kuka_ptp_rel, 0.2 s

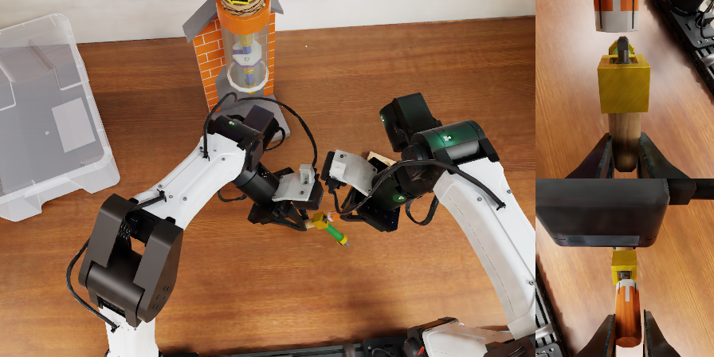R joints 11 82 73 -78 -27 -53, 231 -122 192, -4 46 -89, 90 -37 -23, 16. L joints -33 114 85 -65 50 76, 238 -51 119, -46 -63 -62, -89 38 26, 15. Camera 23 29 893, 37 -3 -93, -8 -100 0

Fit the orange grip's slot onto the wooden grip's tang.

R: PTP_REL {A1 -0.14, A2 0.16, A3 0.21, A4 -0.18, A5 -0.01, A6 -0.19}
R: GRIP(0.0)
L: GRIP(0.0)
